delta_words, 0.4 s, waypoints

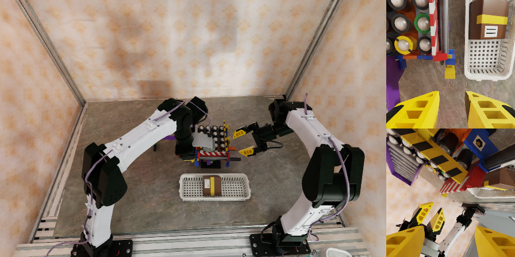R 180 628 430, -81 59 -3, 41 53 -74, 50. L -1 653 408, 18 98 6, -1 6 -100, 27. Camera 833, 1 78 62, 100 -2 0

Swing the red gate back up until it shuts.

R left 1 up 14 near 1 tipaway 1 tipleft 1 close 1 L down 3 tipaway 0
